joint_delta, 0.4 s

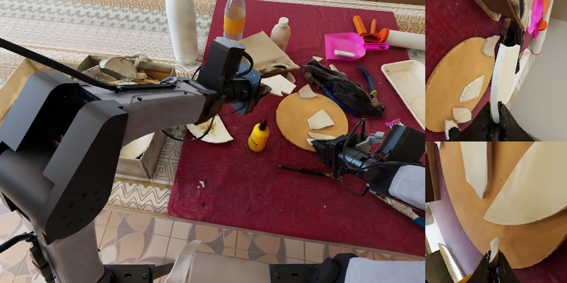R joints -29 91 27 11 -42 50, 323 -281 31, 71 36 -60, -55 -25 -80, 5. L joints -34 118 77 10 23 -89, 432 -140 120, 43 -77 -48, 42 -30 86, 7. Camera 59 -4 561, 45 0 -89, 0 -100 0

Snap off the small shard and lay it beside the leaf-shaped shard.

R500498493501489486515 L500500500500500500493
